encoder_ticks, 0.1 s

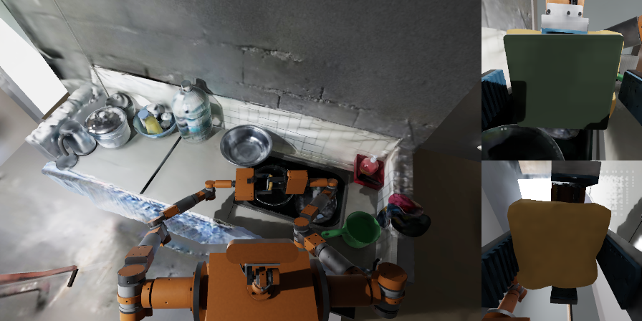R joints 146 -116 -5 -65 5 126 -29, 515 -94 351, 3 100 -3, 1 -3 -100, 54. L joints -128 -84 159 -54 29 -49 -65, 514 -79 344, -4 -100 4, -100 4 6, 84. Camera -116 37 1493, 56 1 -83, -1 -100 -2
3705,729,1991,1309,2105,3483,1715,54,597,1094,3852,1429,2381,1486,1312,84

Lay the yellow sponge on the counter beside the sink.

3705,729,1991,1309,2106,3484,1715,44,598,1088,3851,1434,2379,1483,1312,47
